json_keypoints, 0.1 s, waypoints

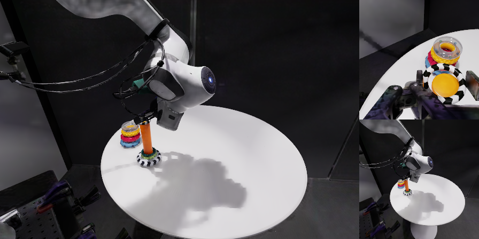R 509 66 208, -11 81 -57, 99 14 -1, 61. Camera 195 -488 541, 59 65 -48, 74 -68 -1
{"arm": {"points": [522.5, -31.7, 277.0, 468.8, 60.1, 208.3, 548.8, 71.0, 207.8]}}

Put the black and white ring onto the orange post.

{"arm": {"points": [531.4, -32.4, 237.2, 486.4, 60.5, 168.0, 550.1, 69.1, 168.0]}}
